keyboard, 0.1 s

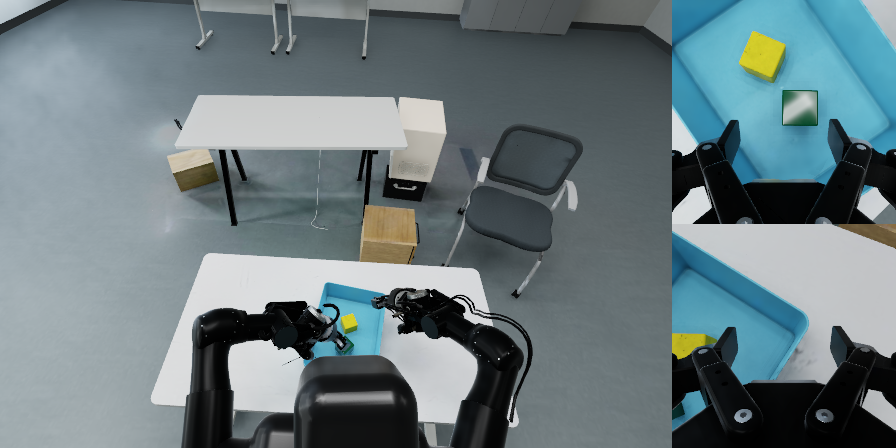R 204 1047 572, -21 82 54, 94 0 35, 76. L 32 1054 440, 31 91 29, 69 0 -73, 75. Camera 1207, 2 76 65, 100 -3 0

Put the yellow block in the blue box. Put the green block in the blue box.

R> x1 L> a2 r2 w1
